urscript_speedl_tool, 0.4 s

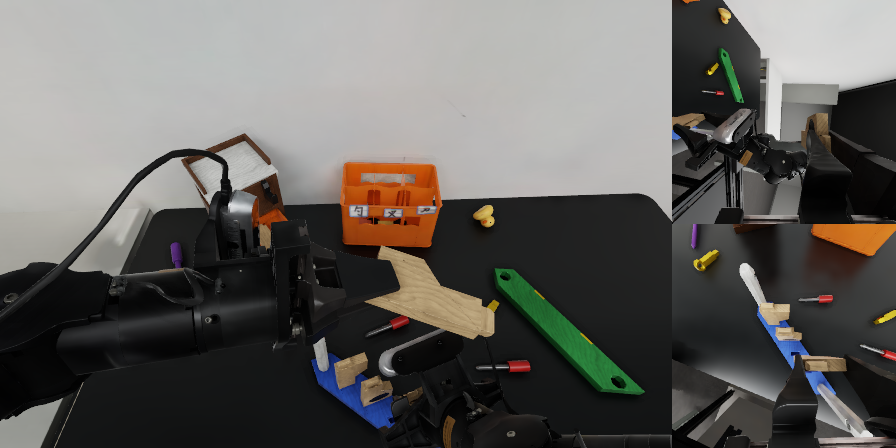R 84 497 131, -20 86 46, 93 2 36, 48. L 21 238 144, 96 18 23, 18 -98 1, 13. Camera 628, -3 76 65, 100 4 0

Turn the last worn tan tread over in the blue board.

speedl(in_tool([-0.010, -0.014, 0.020, 0.00, 0.00, -0.01]), a=5) # right
rq_move(146) # right
speedl(in_tool([0.000, 0.000, 0.000, 0.00, 0.00, 0.00]), a=5) # left
rq_move(237) # left
